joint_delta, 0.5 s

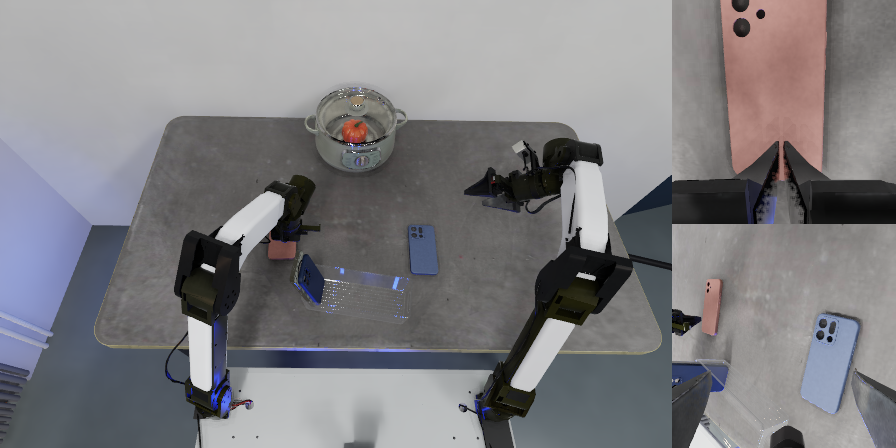R joints -16 115 114 -85 -48 -17, 415 -281 212, 22 71 -67, 15 -70 -69, 87. L joints -23 117 90 -57 -14 -23, 393 179 50, 15 17 -98, 3 -99 -17, 0. Camera -89 50 925, 52 0 -86, 0 -100 1

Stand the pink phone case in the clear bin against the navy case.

R500500500500500500501 L542429399629544557500
